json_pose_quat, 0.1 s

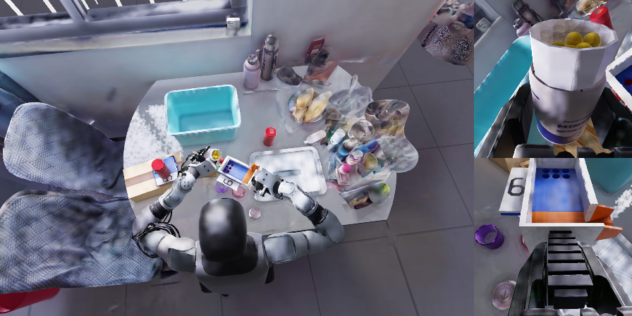R 249 -110 149, 47 61 -64, 81 -58 4, 22. L 358 49 193, 75 -60 -28, -63 -51 -59, 46. Camera -21 -20 1068, 37 -2 -93, -8 -100 -1
{"right": {"position": [0.249, -0.110, 0.149], "rotation": [0.176, -0.801, -0.424, -0.384], "gripper": 0.022}, "left": {"position": [0.358, 0.049, 0.193], "rotation": [0.005, 0.628, -0.496, 0.599], "gripper": 0.046}}

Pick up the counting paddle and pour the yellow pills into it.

{"right": {"position": [0.253, -0.103, 0.160], "rotation": [0.179, -0.791, -0.432, -0.395], "gripper": 0.000}, "left": {"gripper": 0.000}}
